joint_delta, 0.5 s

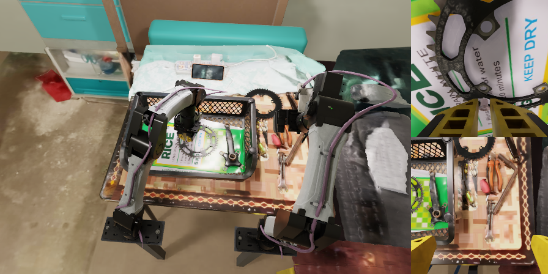R joints -12 77 98 -82 -5 -11, 278 -276 304, 49 -2 -87, 0 -100 2, 94. L joints -22 130 109 -81 2 -7, 362 79 49, -20 5 -98, -26 -97 0, 11. Camera -167 -31 922, 53 3 -85, 7 -100 1

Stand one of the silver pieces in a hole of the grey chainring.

L499499496495497501496
